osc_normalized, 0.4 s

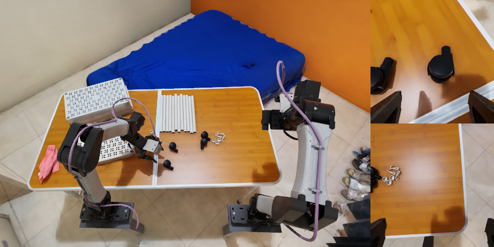R 274 -354 313, 47 0 -88, -2 -100 -1, 90. L 243 111 67, -23 -66 -72, -93 37 -4, 62. Camera -137 -37 947, 53 2 -85, 2 -100 -1

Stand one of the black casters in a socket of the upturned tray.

[0.000, 0.000, 0.000, 0.000, 0.000, 0.000, -1.00, -0.005, -0.012, -0.008, 0.005, -0.002, -0.017, -0.39]
